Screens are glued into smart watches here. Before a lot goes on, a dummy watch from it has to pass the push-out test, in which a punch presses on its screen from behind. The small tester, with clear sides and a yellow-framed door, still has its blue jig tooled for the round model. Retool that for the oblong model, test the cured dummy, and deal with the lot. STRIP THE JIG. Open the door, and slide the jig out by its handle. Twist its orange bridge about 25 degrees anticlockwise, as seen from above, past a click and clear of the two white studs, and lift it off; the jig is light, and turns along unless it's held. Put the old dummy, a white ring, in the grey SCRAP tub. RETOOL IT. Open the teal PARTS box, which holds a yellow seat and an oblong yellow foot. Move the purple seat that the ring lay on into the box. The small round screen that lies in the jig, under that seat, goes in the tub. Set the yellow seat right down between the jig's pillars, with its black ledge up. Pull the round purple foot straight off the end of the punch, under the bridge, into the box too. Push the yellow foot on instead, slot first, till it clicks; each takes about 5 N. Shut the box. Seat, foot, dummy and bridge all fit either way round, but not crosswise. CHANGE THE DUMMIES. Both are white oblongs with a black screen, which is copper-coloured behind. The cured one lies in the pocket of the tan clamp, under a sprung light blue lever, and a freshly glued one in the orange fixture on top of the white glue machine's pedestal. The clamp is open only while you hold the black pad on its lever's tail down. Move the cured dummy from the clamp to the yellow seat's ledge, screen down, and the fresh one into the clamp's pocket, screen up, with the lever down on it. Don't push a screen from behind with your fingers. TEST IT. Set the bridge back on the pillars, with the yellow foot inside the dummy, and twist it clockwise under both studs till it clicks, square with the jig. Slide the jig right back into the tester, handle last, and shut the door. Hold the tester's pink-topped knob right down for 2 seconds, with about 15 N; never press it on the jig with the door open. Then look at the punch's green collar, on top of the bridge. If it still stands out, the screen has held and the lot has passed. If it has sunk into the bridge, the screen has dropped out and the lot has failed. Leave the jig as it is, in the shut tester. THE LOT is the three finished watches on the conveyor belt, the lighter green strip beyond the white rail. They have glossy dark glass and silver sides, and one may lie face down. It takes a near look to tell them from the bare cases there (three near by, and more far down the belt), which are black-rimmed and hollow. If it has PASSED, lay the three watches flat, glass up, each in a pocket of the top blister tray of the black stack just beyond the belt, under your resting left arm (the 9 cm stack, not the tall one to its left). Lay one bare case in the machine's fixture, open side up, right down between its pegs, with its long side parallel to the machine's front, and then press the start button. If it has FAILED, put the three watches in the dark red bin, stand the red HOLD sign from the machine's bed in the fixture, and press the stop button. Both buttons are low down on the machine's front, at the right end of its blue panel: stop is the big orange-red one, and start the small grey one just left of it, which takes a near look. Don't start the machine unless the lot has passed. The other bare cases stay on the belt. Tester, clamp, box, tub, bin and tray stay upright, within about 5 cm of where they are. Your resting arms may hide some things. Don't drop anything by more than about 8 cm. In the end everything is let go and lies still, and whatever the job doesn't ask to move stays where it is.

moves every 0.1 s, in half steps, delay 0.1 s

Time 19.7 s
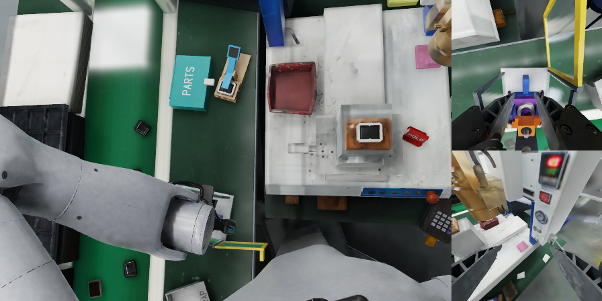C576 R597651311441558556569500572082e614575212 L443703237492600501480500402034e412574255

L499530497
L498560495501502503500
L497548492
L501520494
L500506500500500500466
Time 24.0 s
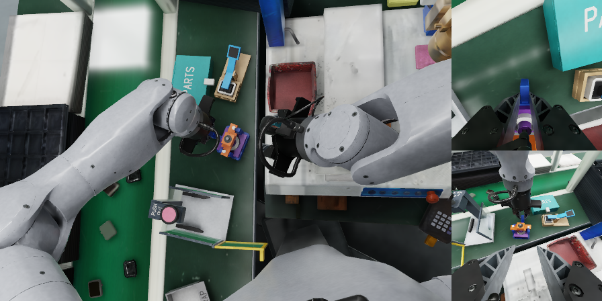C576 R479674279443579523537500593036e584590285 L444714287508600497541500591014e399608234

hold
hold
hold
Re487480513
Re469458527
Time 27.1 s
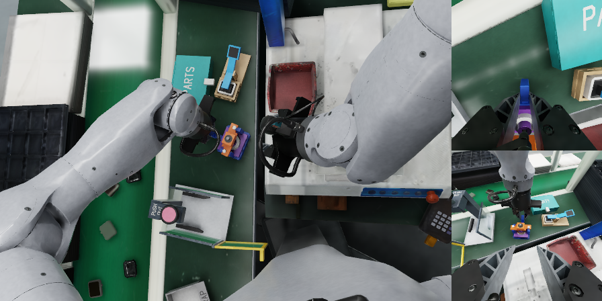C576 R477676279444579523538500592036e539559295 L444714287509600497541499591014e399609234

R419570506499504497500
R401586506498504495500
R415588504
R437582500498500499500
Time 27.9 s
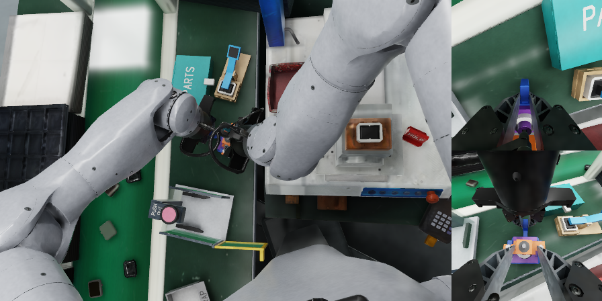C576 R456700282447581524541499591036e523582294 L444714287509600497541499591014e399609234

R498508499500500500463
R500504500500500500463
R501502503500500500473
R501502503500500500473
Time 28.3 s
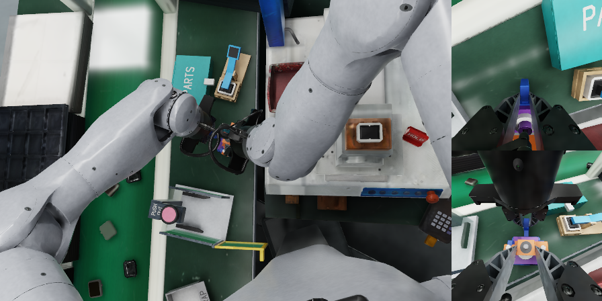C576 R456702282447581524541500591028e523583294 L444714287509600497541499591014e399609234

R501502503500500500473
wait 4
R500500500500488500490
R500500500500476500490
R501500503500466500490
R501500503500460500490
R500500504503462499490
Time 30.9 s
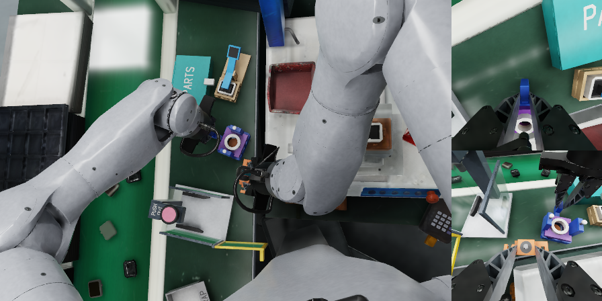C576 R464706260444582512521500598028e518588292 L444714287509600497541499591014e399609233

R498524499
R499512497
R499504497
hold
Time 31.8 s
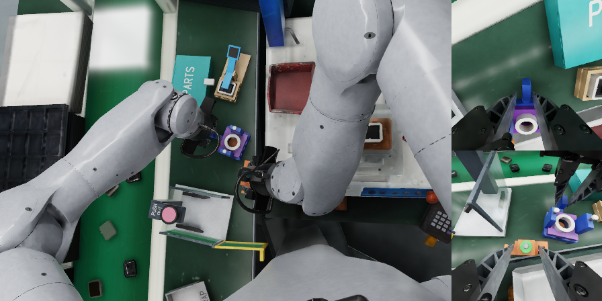C576 R464709260444582512521500598042e518590291 L445714286509600496541500591026e399609233

R525450508 L497432510e484500474
R534434517 L503420508501500498500
R552428553502498501500 L513444518498540495500
R565428580502494501500 L524472528496578489500
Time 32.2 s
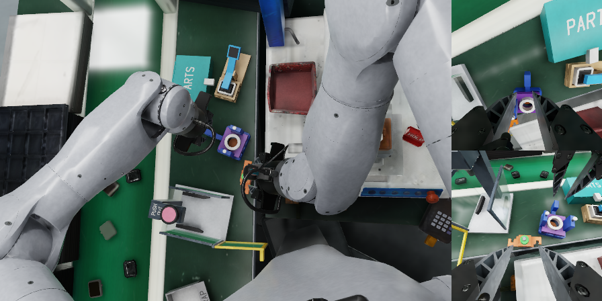C576 R471697262443582510518501598043e524577294 L446700286510599493552501585027e398607232

R572426598503498499506 L521494526494588490500
R570424598503498499506 L517500524491588491500
R568424597503496499500 L508504520489586495506
R569426599504498500500 L504504518490586497506
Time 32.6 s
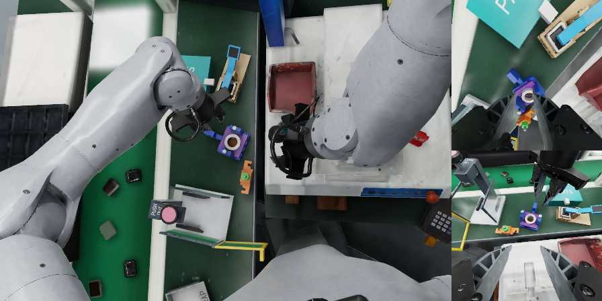C576 R484685277444582507514502599048e537559295 L450700288510597480591499541028e404605242

R556436584504500502500 L496504518488586501500
R546448568504500502500 L485500521487586503500
R524470541 L496500518495548502500e611346609
R506488519 L450492529492570512500e671342606
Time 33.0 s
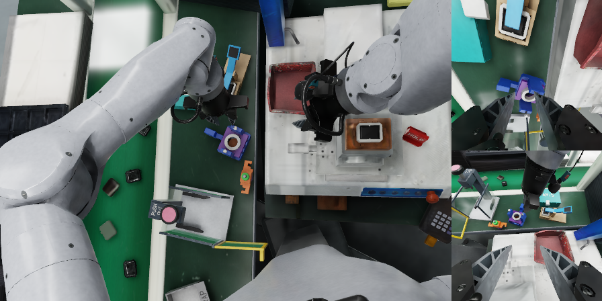C576 R495673292443582507512500599048e548545290 L457703288502595469599494487032e420599255

L420488547491594518500e690386580
L417480563489618521500e687434556
L416472574486636524500e679464536
L427464589483648530500e672488519
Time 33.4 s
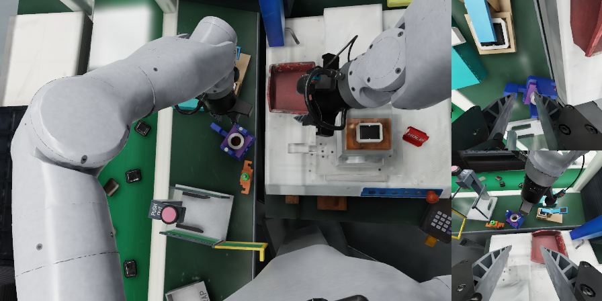C576 R495673292443582507512500599048e549544289 L451707294487595473586497450032e438588265

L438460597479654534500e657504507
L461456608481652538500e639516496
L486460614486642538500e610520490
L512472597492610530500e572518489
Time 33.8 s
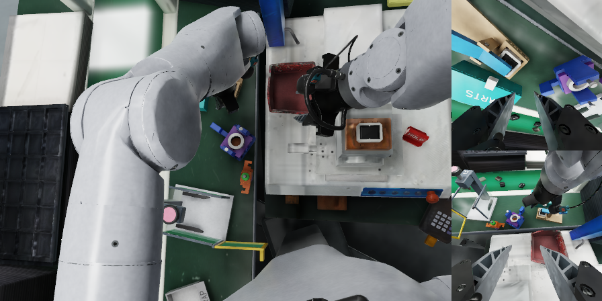C576 R495673292443582507512500599048e549544289 L444703311453588493516501401032e457589266

L527488572499570515500
L515496532500530504500
L505496512502506501500
L502496505
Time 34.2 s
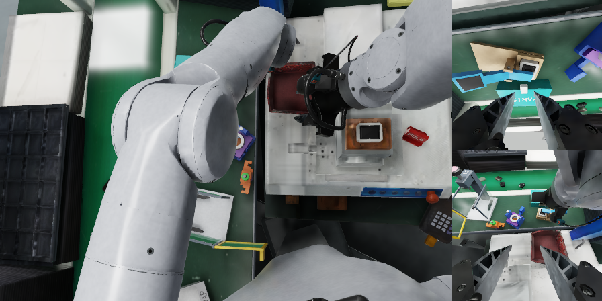C576 R495673292443582507512500599048e549544289 L447702319447585507486500401032e465590265

L502496505
L502496505
L503498504
L503498504
L501498503
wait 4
L488518501
L477538502498502499500
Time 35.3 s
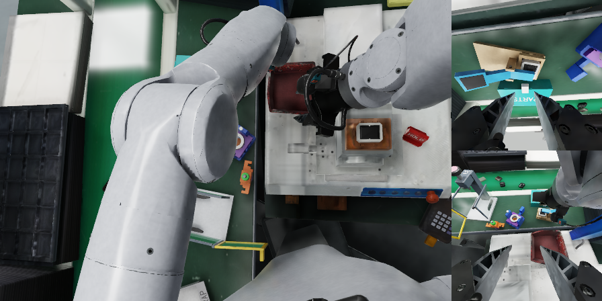C576 R495673292443582507512500599048e549544289 L447702320448585508486500401032e464591265

L470544498
L472540497
L483526498
L490514497e483524494
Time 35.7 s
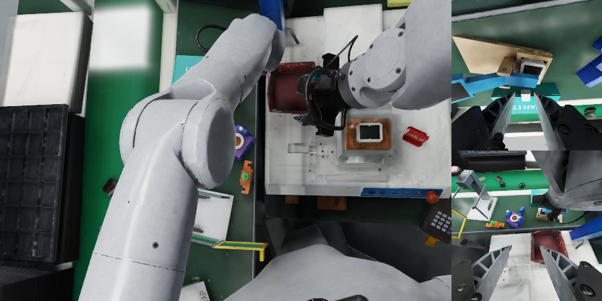C576 R495673292443582507512500599048e549544289 L442710321448585508485500401032e462599263

L496504500499500502479e486512497
L503506495499496497479
L502504496500498500489
hold
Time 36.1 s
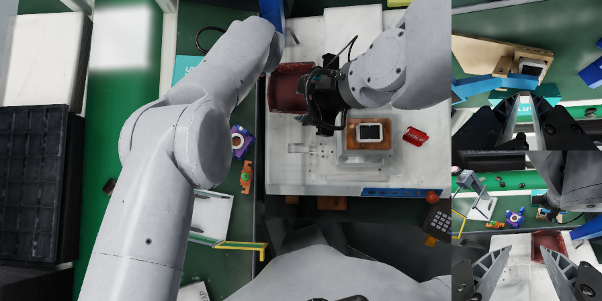C576 R495673292443582507512500599048e549544289 L442710321447585507486500401016e461602262

hold
hold
L500502500500500500506
hold
hold
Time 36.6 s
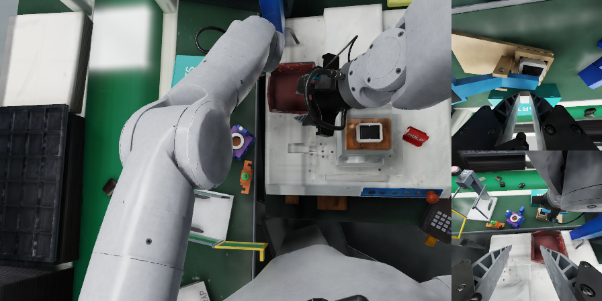C576 R495673292443582507512500599048e549544289 L442710321447585507486500401016e460600263

hold
L498484499499502493500
L496466500499502484500
L484444501496500476500
L473432504494498472500
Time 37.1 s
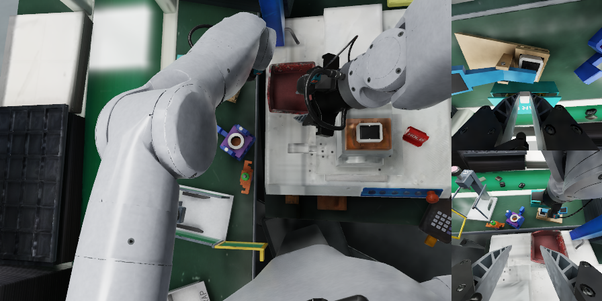C576 R495673292443582507512500599048e549544289 L442706320455589507484500401016e455592265

L461430507494498472500e412416505
L453434510496498471500e409430495
L445444508497496470500
L435450510498496472500
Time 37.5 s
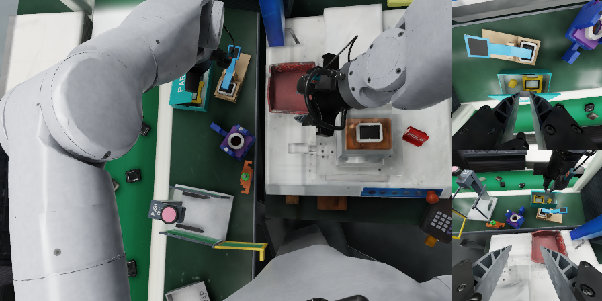C576 R495673292443582507512500599048e549544289 L435693322479598503484499401016e438576266

L428462511497496474500
L423470511496496473500
L420482512496496473500
L419492511497496474500
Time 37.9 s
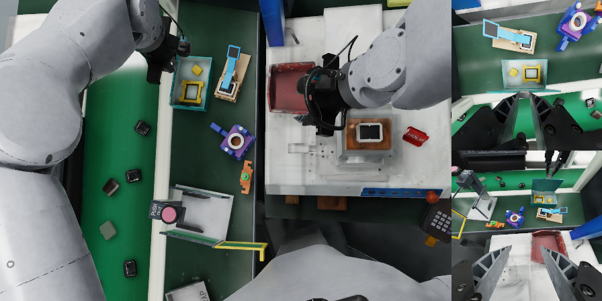C576 R495673292443582507512500599048e549544289 L424687323498600500484499401016e427574263

L430502510497496479500
L445506506498498481500
L473508504500498491500
L487506500
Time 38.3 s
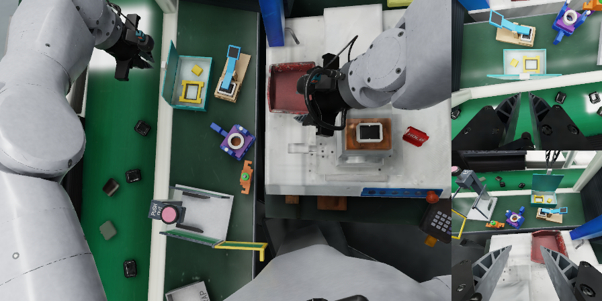C576 R495673292443582507512500599048e549544289 L412686325514599498485500401012e421585260

L500500500
hold
hold
hold
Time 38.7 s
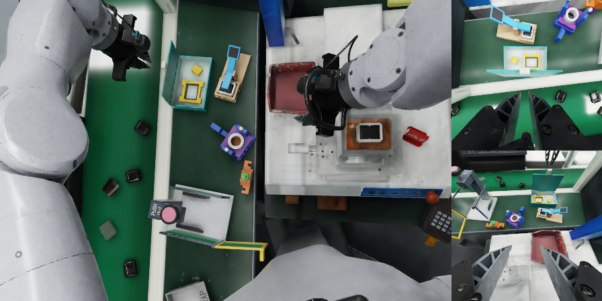C576 R495673292443582507512500599048e549544289 L411686325514599498486500401012e421586260

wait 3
L510484498501500503514
L520466496502500505500
L552446490502502514496
L581438485504502524490
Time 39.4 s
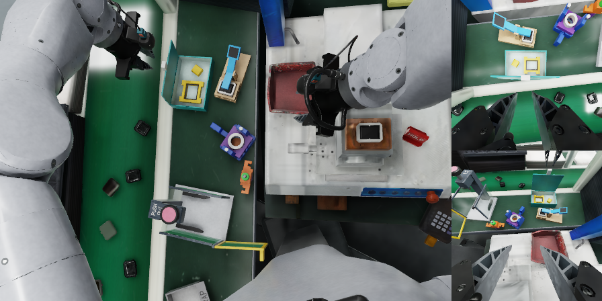C576 R495673292443582507512500599048e549544289 L415682325510600499487500401023e421579261

L590496485504506529500
L574560486504506529500
L546608480500504527500
L525622486500504527500
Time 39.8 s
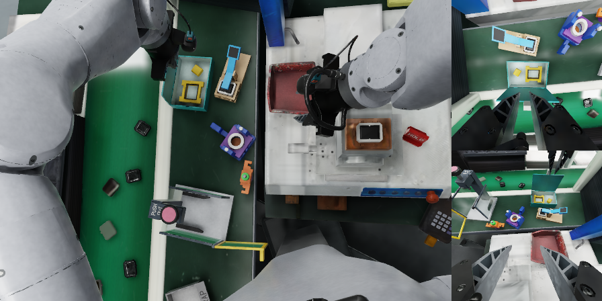C576 R495673292443582507512500599048e549544289 L430688323487599503485501401016e432572264

L509606491500502522500
L508588493500504518500
L500546500502502510500
L502516496
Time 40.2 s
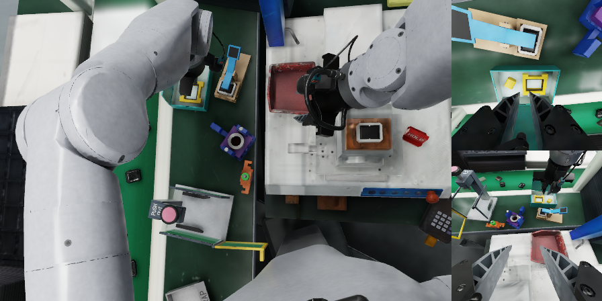C576 R495673292443582507512500599048e549544289 L432705322475597504484500401016e440586266

L496498504
L495498502
L495500502
L496500500
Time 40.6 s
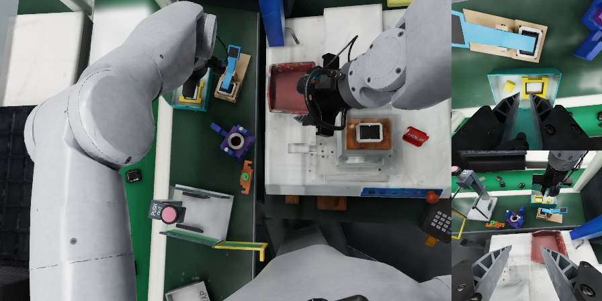C576 R495673292443582507512500599048e549544289 L432706322475597504484500401016e441588266

hold
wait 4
L490522502
L482544504
L482550500
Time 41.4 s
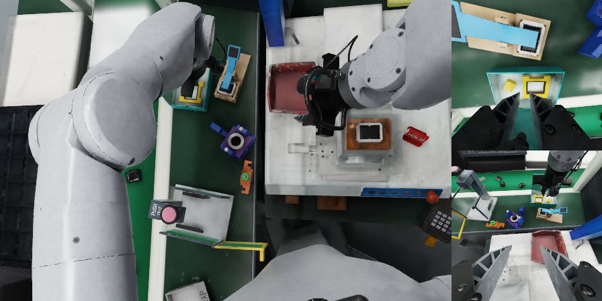C576 R495673292443582507512500599048e549544289 L429710323475597504484500401016e441592265

L489548499
L497530501
L503516499
L504504502500500500485
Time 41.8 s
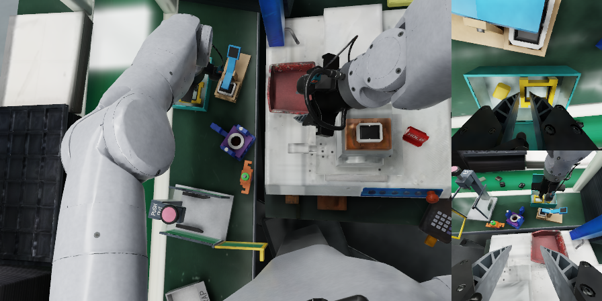C576 R495673292443582507512500599048e549544289 L427716323475597504484500401016e442601263

L504502502498500499485
L504500502500502500491
L504500502500502500491
L503500499500500500491
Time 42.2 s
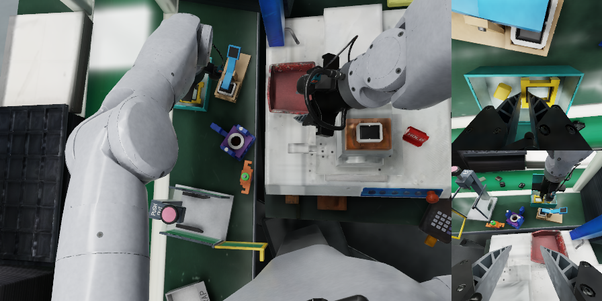C576 R495673292443582507512500599048e549544289 L427716323475597504484500401010e442602262

hold
L504500500
hold
hold
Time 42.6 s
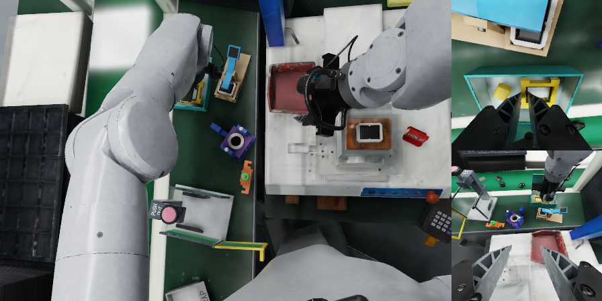C576 R495673292443582507512500599048e549544289 L428716323474597504484500401010e442602263

hold
hold
L500480500
L500460500
L506432479500480500491
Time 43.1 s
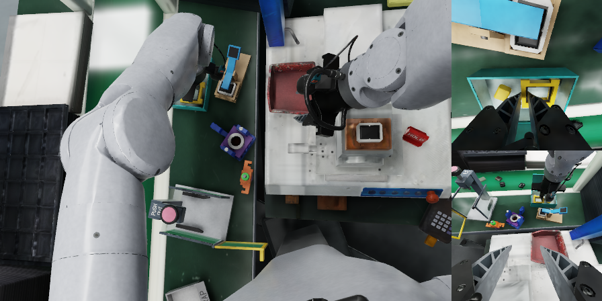C576 R495673292443582507512500599048e549544289 L429714322475597504484500401010e441597263

L514416453500458500491
L524428420498444499491
L525446396500432500491
L512488378498428499491
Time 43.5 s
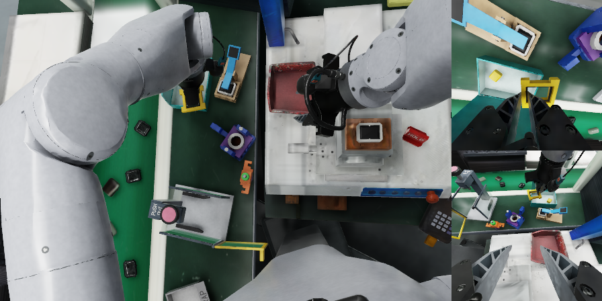C576 R495673292443582507512500599048e549544289 L433699307474596493526500403010e431580264

L494520378499428497491
L470544382497420496491
L459554390497414496491e414540453
L452556422499422497491e446534464
